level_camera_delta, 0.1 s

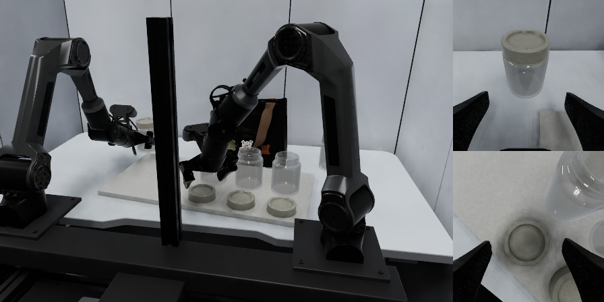R -55 419 845, -27 85 45, 87 1 49, 89. L -287 424 1140, 20 43 88, 98 -1 -22, 99. Camera 487, 0 38 93, 100 -1 0

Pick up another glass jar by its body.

R501487498501499499501 L497504500498499500501
